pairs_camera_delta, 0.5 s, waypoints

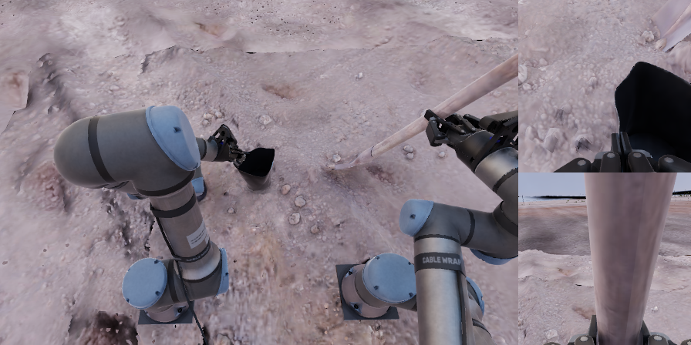R 411 -136 671, -22 -68 70, 97 -19 12, 34. L -50 -69 1106, 67 4 74, 47 75 -47, 5. Camera 1046, -2 -52 -86

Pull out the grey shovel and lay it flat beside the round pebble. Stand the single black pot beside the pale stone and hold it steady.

R: position x=-8 y=-19 z=-2 rotation rx=-1.6 ry=+0.8 rz=-0.4 grip=-34 | L: position x=+1 y=-14 z=-19 rotation rx=+0.0 ry=+0.0 rz=+0.1 grip=-5
